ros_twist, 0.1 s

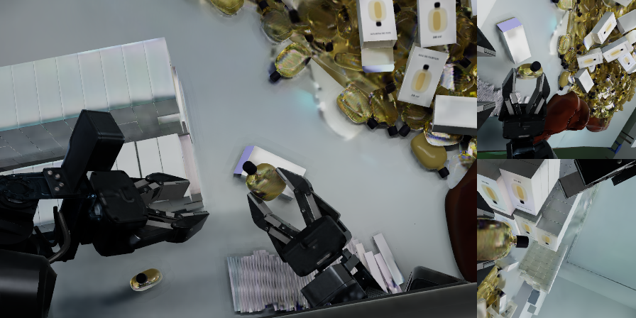R 299 -32 149, 87 49 -5, 47 -80 36, 45. L 280 77 218, 6 -81 -58, -85 -35 40, 48. Camera 156 33 902, 24 -4 -97, -15 -99 0

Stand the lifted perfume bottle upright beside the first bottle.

right_twist: {linear: {x: -0.101, y: 0.065, z: 0.039}, angular: {x: -0.11, y: -0.50, z: 0.46}}
right_gripper: {position: 0.034}
left_twist: {linear: {x: 0.001, y: -0.072, z: -0.040}, angular: {x: -0.27, y: 0.08, z: 0.02}}
left_gripper: {position: 0.048}
